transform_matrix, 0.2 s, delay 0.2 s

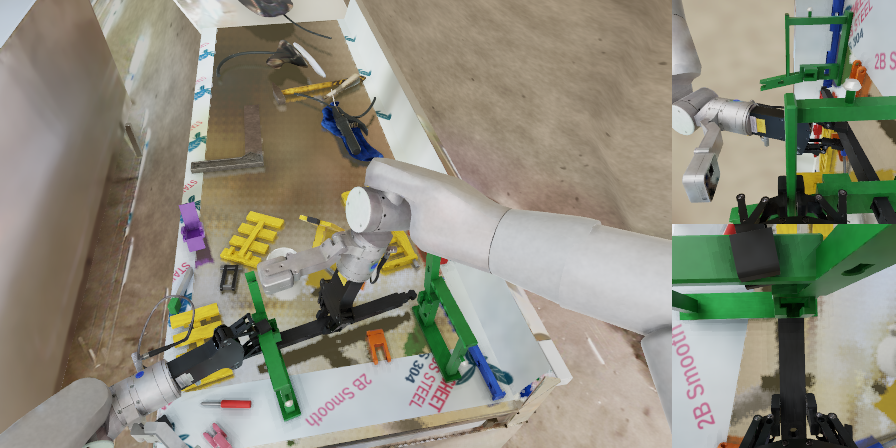R 494 31 53, -6 33 -94, 98 22 2, 24. L 450 132 124, 39 -92 2, 0 -2 -100, 8. Camera 121 71 694, 68 -10 -73, -15 -99 0
right matrix: -0.214 0.975 -0.059 0.494 0.919 0.221 0.328 0.031 0.332 0.016 -0.943 0.053; gripper: 0.024
left matrix: -0.920 0.003 0.393 0.450 -0.393 -0.017 -0.920 0.132 0.004 -1.000 0.017 0.124; gripper: 0.008

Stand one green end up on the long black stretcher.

right matrix: -0.213 0.975 -0.060 0.494 0.919 0.221 0.328 0.031 0.333 0.014 -0.943 0.053; gripper: 0.000
left matrix: -0.919 0.009 0.394 0.449 -0.393 -0.052 -0.918 0.135 0.013 -0.999 0.051 0.123; gripper: 0.000
